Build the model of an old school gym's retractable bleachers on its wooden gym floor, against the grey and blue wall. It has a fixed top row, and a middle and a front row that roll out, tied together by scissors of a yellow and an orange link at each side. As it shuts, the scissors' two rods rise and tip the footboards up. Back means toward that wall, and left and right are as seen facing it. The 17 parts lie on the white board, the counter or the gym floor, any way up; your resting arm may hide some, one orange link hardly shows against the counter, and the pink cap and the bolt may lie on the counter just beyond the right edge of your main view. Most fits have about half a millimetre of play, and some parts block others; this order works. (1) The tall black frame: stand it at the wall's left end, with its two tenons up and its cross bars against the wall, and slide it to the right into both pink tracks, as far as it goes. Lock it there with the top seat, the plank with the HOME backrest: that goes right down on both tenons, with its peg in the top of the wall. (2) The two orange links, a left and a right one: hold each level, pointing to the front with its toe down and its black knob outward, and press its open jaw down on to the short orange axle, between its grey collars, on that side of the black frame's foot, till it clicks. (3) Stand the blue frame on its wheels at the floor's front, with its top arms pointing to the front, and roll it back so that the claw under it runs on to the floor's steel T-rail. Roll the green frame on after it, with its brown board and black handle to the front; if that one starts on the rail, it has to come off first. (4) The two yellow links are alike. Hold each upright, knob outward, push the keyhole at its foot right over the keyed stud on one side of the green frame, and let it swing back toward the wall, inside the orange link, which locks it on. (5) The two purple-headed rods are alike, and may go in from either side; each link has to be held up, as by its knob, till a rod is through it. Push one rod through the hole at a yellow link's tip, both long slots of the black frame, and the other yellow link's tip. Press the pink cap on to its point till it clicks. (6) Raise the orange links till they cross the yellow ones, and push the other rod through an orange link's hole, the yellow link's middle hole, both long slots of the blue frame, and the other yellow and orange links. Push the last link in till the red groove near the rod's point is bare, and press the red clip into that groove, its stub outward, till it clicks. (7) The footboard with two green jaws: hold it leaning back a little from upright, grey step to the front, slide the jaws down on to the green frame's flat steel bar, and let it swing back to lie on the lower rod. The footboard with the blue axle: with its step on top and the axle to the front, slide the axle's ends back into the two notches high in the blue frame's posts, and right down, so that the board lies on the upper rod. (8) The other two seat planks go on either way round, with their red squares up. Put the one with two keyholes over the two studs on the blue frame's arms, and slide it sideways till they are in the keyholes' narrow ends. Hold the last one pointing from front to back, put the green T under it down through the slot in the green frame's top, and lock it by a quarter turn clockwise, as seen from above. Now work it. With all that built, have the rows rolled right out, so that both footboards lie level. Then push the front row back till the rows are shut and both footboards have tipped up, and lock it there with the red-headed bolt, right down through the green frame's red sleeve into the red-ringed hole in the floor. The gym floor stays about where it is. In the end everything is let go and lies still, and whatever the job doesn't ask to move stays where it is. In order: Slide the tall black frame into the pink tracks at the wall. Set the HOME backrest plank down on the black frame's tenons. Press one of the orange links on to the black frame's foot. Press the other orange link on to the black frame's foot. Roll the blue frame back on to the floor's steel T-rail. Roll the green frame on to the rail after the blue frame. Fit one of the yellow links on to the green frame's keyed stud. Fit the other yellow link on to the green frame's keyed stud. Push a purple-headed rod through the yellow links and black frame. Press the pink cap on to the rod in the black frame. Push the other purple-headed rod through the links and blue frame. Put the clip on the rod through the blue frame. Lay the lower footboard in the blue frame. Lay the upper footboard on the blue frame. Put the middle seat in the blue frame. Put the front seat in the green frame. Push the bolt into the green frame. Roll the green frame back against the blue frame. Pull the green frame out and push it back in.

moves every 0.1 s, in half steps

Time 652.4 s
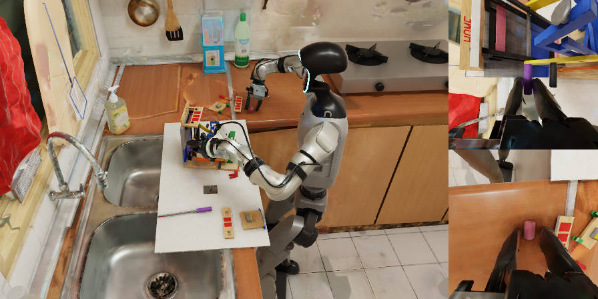C539 R531726596482596480402483510030e576668582 L474699501431540560548588496012e537687441

R500502497501500498470
R500502497498500499470
R500502500500500500484
R502500501500500500485
R502500501500500500485
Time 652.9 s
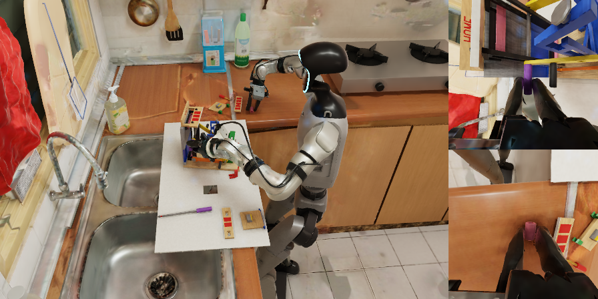C539 R531726595482596479402483509016e577668582 L474699501431540560548588496012e537687441

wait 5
R500486500502502507490
R499470502505502516490
R497458498508500523490
R491454496508498526490
R478466486503496520490
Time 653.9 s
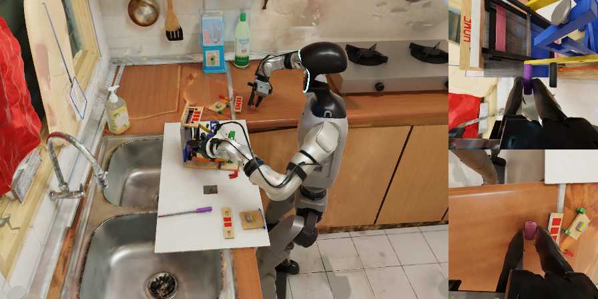C539 R532720596472595484404474510016e583663582 L474699501431540560548588496012e537687441

R470478480499496514490
R464484478497496510490
R464484478497496510490
R461484479497496510490
R464484478497496510490
